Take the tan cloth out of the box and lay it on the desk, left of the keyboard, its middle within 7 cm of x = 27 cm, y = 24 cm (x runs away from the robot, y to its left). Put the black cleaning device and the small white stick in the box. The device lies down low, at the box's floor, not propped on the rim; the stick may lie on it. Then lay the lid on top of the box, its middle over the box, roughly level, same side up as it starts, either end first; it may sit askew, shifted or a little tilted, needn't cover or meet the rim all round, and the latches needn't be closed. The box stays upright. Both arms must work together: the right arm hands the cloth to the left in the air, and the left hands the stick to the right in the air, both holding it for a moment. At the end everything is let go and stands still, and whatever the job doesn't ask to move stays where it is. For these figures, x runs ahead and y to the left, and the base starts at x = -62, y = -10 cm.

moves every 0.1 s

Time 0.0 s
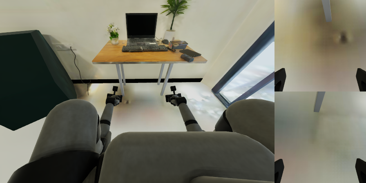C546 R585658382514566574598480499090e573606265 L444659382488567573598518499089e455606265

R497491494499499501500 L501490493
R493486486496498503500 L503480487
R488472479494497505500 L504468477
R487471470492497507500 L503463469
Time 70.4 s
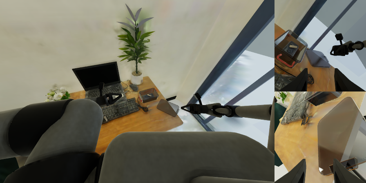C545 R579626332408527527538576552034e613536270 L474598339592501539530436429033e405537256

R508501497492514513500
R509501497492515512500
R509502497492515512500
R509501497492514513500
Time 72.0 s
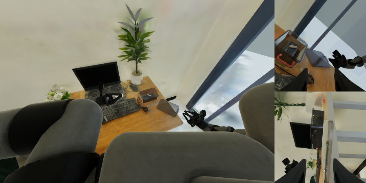C545 R587636330433500575505600504034e615550263 L474598339592501539530436429033e405537256

R498509502498503502500
R497509502498503502500
R498509502498503502500e502511493
R497511501498503503500e502513492
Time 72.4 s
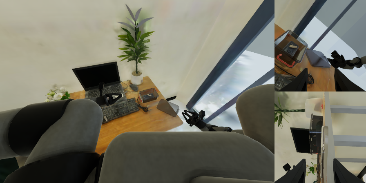C545 R586637332437498577501600504034e615553262 L474598339592501539530436429033e405537256

R495511496497502502500
R498512492496501500500
R500505498
R501503501
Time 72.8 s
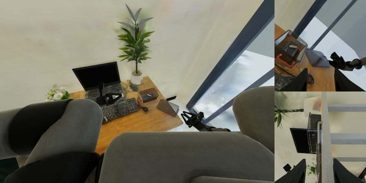C545 R585639330437499578500600501034e616554261 L474598339592501539530436429033e405537256

R501502501
R500503501
R500502501
hold
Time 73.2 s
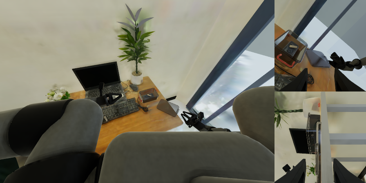C545 R585640330437500578500600500034e616554261 L474598339592501539530436429033e405537256

R494501505500501501500
R487500511
R484499514
R483499516
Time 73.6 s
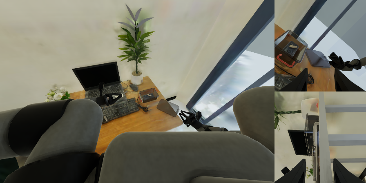C545 R582641333438501578500600499034e615555262 L474598339592501539530436429033e405537256

R487498516e500509498
R490498515e501510496
R493501504
R497509492
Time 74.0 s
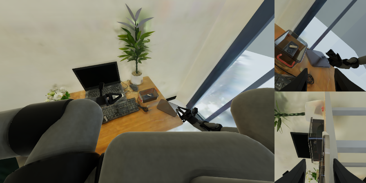C545 R578638339439498579499600502034e615557261 L474598339592501539530436429033e405537256

R500506495499500499466
R500503498500500499466
R500503497500500500480
R500503497500500500492
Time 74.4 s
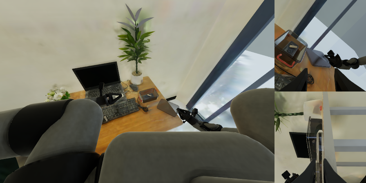C545 R578639339439499579499600501009e615558261 L474598339592501539530436429033e405537256

R500502498500500500492
R500501499500500500492
R499490501
R497479502
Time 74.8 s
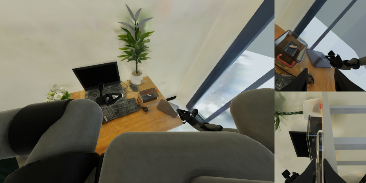C545 R577638337438500579499600500009e616555261 L474598339592501539530436429033e405537256

R495466504
R497456510
R498461510
R500473507
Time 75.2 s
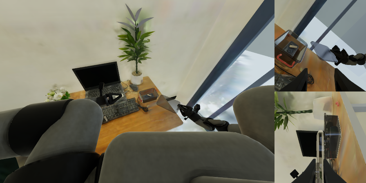C545 R575624339438499579499600500009e618545259 L474598339592501539530436429033e405537256

R500487504
R500495503
R500498503
R500499503
R500499503
R500499503
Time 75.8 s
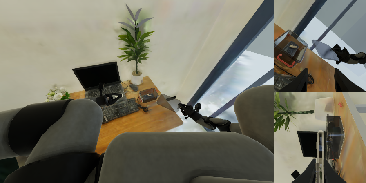C545 R575622339438499579499600500009e618543259 L474598339592501539530436429033e405537256

R500499502
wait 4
R493499508500496499491
R487497516500492499491
R480494525501488499491
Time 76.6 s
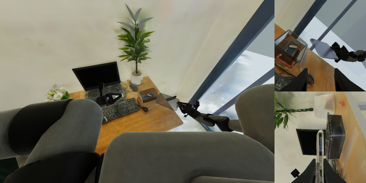C545 R573621343434501575500600500009e618544261 L474598339592501539530436429033e405537256

R476494528501486499491
R478496523500488500491
R478497524500488500491
R477499525499487499491
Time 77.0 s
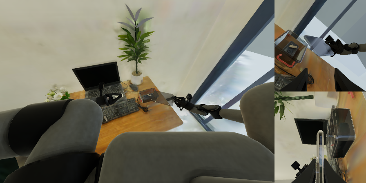C545 R565619353422502562501600499009e615550267 L474598339592501539530436429033e405537256

R477498527500487499491e488526519
R475497527501487500491e484529522
R475503526500487500491
R475510520497487499491
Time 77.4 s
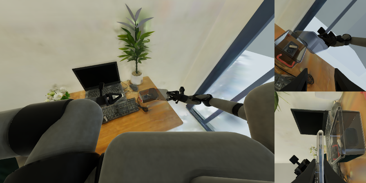C545 R557619363412504548504600499009e608559278 L474598339592501539530436429033e405537256

R472504524499487500491
R473497531501486500491
R474498528501488501491
R475504522500491502491
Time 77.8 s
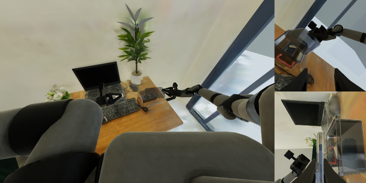C545 R550620373406506532506600500009e592563293 L474598339592501539530436429033e405537256

R480505511500494502491
R481512510498493502491
R486515506499495502491
R492523503498498502491e479532506 L500503500
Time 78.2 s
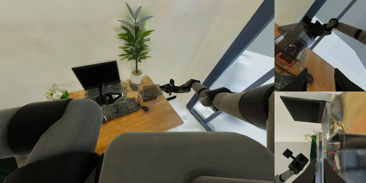C546 R549621379404506527507600503009e583566302 L476598339592501539530435430033e407537257

R490522495496498502491
R492515494497499502491
R497505497499500501525
R500504498499500500526 L500497500
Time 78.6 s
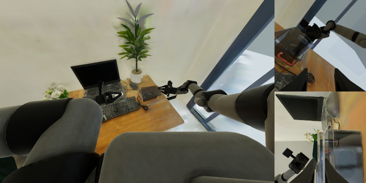C546 R543622380403504526504600500021e578568304 L474596341592501539530436430033e406536259

R503505498499500500521 L500497500
R503505499
R498502499
R496502499
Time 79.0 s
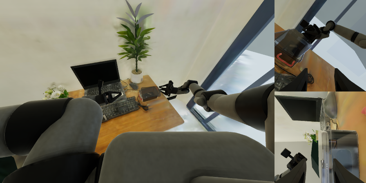C546 R545623380404505526505600500033e578568304 L474596341592501539530436430033e406535259

R498502498
R509503496
R518503495
R529499493
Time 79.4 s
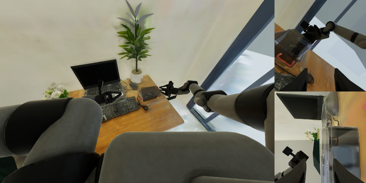C546 R547622378403503525503600500033e579569304 L474595341592501539530436430033e406535259

R533495494
R526495496
R521487498
R522477499
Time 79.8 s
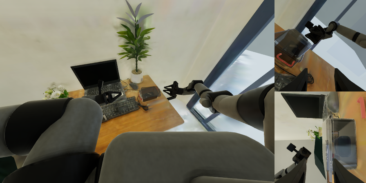C546 R555619376403503525503600499033e583567302 L474595341592501539530436430033e406535259

R523478500
R522486500501501497500e514486497
R511495500e506489501
R507497503
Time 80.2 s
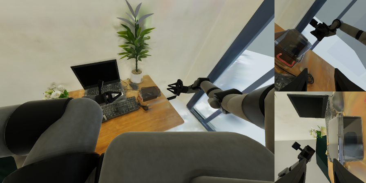C546 R561614375403504525504600498033e588564301 L474595341592501539530436430033e406535259

R503497503
R502498502
R502498502
R504501501
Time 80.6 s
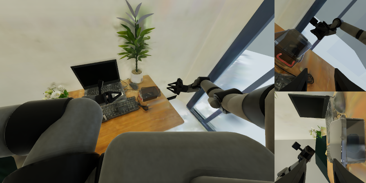C546 R561613376403504525504600499033e588564301 L474595341592501539530436430033e406535259

R502502501
R501499501
hold
hold
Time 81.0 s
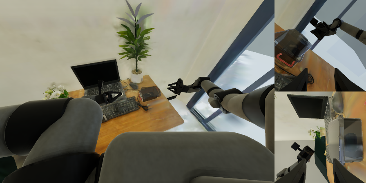C546 R562614376403505525505600499033e588564301 L474595341592501539530436430033e406535259

hold
hold
hold
hold
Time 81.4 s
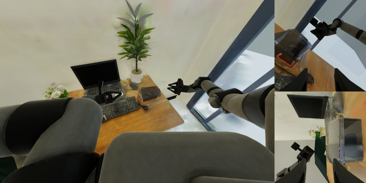C546 R562614376403505525505600499033e588564301 L474595341592501539530436430033e406535259

hold
hold
hold
hold
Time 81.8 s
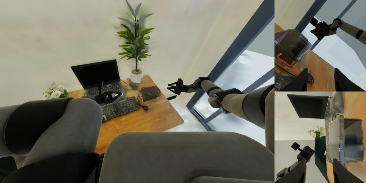C546 R562613376403505525505600499033e588564301 L474595341592501539530436430033e406535259

hold
hold
hold
hold
